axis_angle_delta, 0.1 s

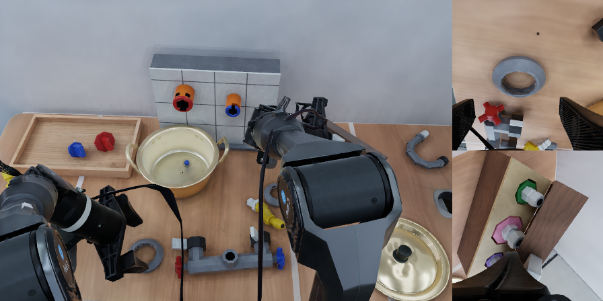R 382 -207 107, 44 -59 -68, 77 -13 62, 0. L 183 137 55, 15 -43 -89, 95 31 1, 87. Camera -133 -41 702, 64 4 -77, 6 -100 0

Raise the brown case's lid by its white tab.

right position: 2.2 -1.9 3.0; rotation: 0.40 -0.87 -0.30 1.5
left rotation: 0.14 -0.38 -0.92 0.1; gripper: 8.8
